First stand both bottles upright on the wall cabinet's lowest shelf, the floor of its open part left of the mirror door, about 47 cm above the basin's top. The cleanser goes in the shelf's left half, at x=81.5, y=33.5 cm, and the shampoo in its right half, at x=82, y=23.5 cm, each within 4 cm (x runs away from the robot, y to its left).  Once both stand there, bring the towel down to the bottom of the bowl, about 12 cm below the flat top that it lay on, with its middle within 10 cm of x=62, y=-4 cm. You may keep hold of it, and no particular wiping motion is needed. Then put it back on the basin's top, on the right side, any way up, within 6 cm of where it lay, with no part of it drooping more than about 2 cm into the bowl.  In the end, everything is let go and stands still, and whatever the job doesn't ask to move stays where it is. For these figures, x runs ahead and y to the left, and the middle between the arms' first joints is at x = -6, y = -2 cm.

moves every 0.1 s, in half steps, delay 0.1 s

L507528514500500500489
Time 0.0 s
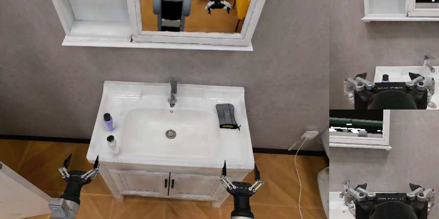C555 R570702337512496599599497487101e567711174 L428708348506513599600499494101e414715186

L516556527498500500489
L523594545496500500493
L530612556e480540555
L532628558494500500500e482542563
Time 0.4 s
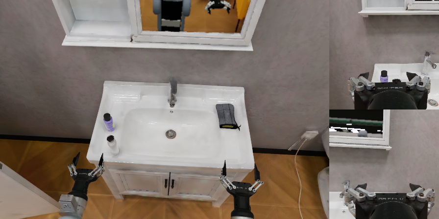C555 R570702337512496599599497487101e567711174 L432722356506513599600500494091e414721192

L534632558494500502500
L532626558
L530628556494500500500
L521602545494500500500e500530556
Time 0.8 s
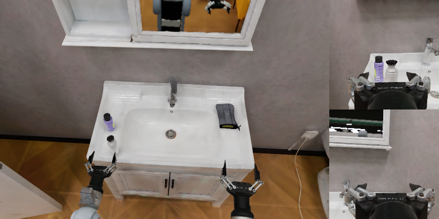C555 R570702337512496599599497487101e567711174 L439747368506515599600501494091e414729204

L516574533e491518545
L509540515
L504518504
hold
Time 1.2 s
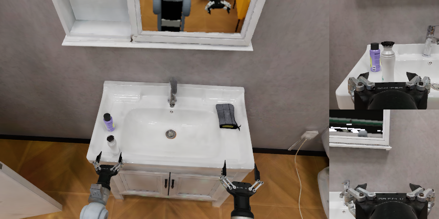C555 R570702337512496599599497487101e567711174 L441756372506517598600501494091e414732211

hold
hold
L501502522500500500485
L503504542500500500485
L503504548500500500490
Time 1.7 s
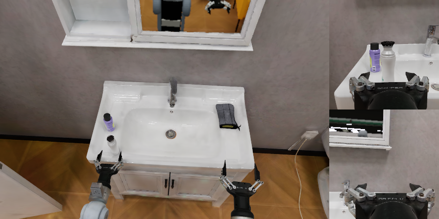C555 R570702337512496599599497487101e567711174 L441756378505516599600501494078e414734215

L505510542
L504508524498500500460e484504529
L503506508498500500460e479496513
L502504500498500500460
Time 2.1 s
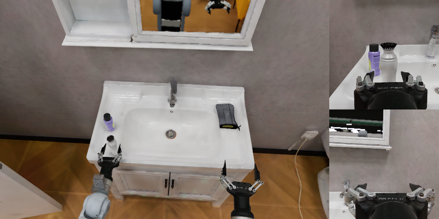C555 R570702337512496599599497487101e567711174 L442757382505517598600501495044e413736220

L502502500500500498460
L500502498500500500460
L500502498500500500460
L502502498500500500460
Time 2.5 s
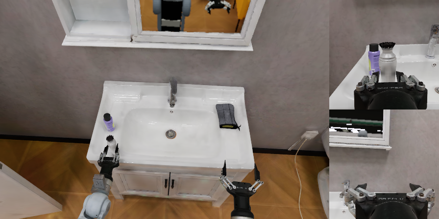C555 R570702337512496599599497487101e567711174 L442757382505517598600501495041e412735220

hold
L500470498
L500440498
L500390498
L500362498
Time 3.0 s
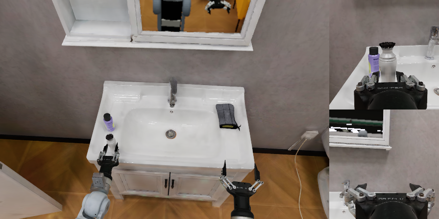C555 R570702337512496599599497487101e567711174 L442745381505519598600501495041e411735221

L500344502
L498344506
L491346521
L486350531
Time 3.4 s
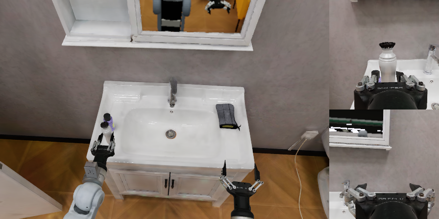C555 R570702337512496599599497487101e567711174 L441721383505519598600501494041e408735229

L479356545e467500614
L476362556e412462630
L470368564
L470378566
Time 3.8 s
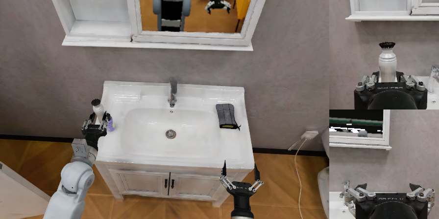C555 R570702337512496599599497487101e567711174 L436693394506517598600500494041e396728251

L470384566e393384613
L468382566e411378602
L466382566
L466382566
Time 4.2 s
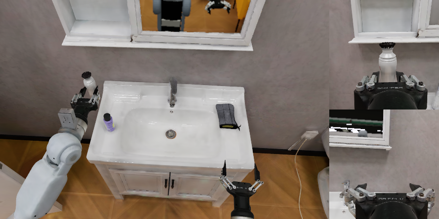C555 R570702337512496599599497487101e567711174 L431670407506517598600501494041e378706273

L466384568e459378571
L462382569e464372562
L463388571
L467390574
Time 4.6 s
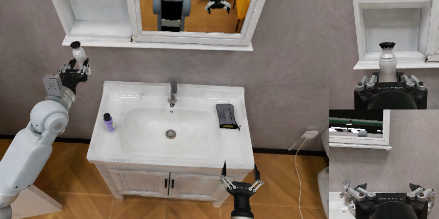C555 R570702337512496599599497487101e567711174 L425644423506517598600501494041e373682289

L474410590e510400557
L477430602e524414561
L483466611
L489484611
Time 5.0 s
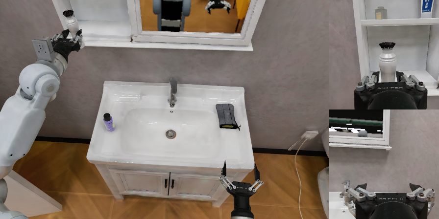C555 R570702337512496599599497487101e567711174 L422631443506516599600502494041e379667302

L495506613
L497512612e554454555
L497516600e549452547
L492516589
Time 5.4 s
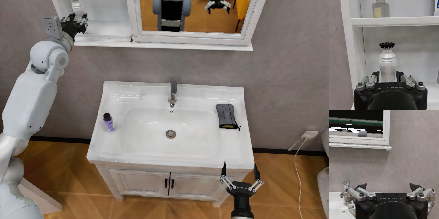C555 R570702337512496599599497487101e567711174 L423633462506516598600501494041e387661311

L492516557
L492520529
L495518512
L503520508e498490498
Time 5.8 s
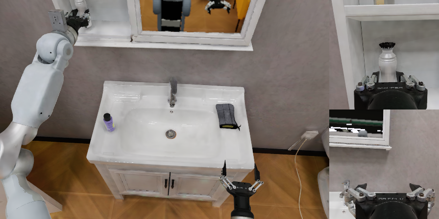C555 R570702337512496599599497487101e567711174 L422637470505517598600501495041e392658315

L506514504e496488498
hold
hold
hold
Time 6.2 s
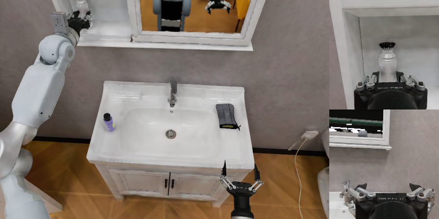C555 R570702337512496599599497487101e567711174 L423638470505517598600501495041e392657315

hold
L500506500
L500512500
L500516500
L502522500
L502526500e494496494
L500500500500500500490
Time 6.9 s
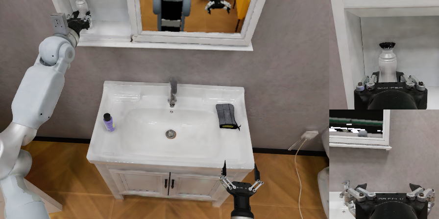C555 R570702337512496599599497487101e567711174 L422638470505515599600500495041e391657315

L500500500500500500490
hold
L502504500
L502504500
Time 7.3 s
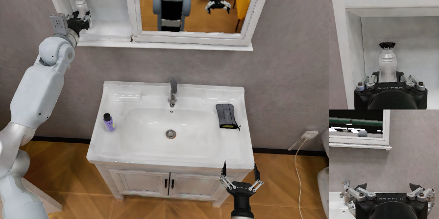C555 R570702337512496599599497487101e567711174 L422638470505515599600500495041e391656314

L500504500
L500504500500500500527
L502504500500500500527
L500502472500500500523
L500502442500500500507
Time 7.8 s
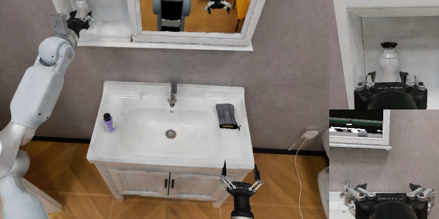C555 R570702337512496599599497487101e567711174 L420638467504515599600500496065e386658310

L502498406
L510496383
L514502373e424512415
L518512373e430508410
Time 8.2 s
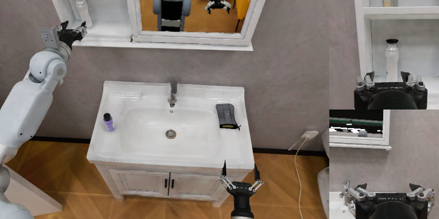C555 R570702337512496599599497487101e567711174 L418638447503515599600499497066e376661299

L523554392500506502525
L528588414500506502525
L528618436498504502517
L527626450
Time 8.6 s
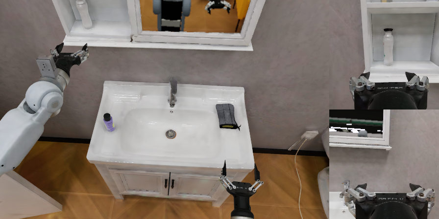C555 R570702337512496599599497487101e567711174 L420652429504514599600500496090e365664283

L525630456
L521628457
L521628457496502500500e492534468
L521630457e494536472
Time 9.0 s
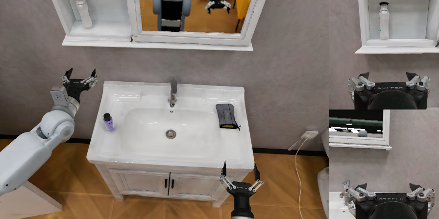C555 R570702337512496599599497487101e567711174 L423677421504515599600501495090e362669275

L519626457
L517624457
L517630457
L517630457
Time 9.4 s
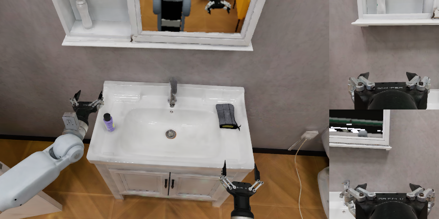C555 R570702337512496599599497487101e567711174 L425701413504515599600501495090e362675271

L517630457496502500500
L515632457e509550487
L513630459e513558487
L511630459
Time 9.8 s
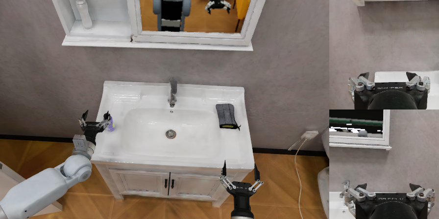C555 R570702337512496599599497487101e567711174 L429730404506515599600501494090e364684270

L509622461
L509626459496500500500
L506600468
L502574476e513538489
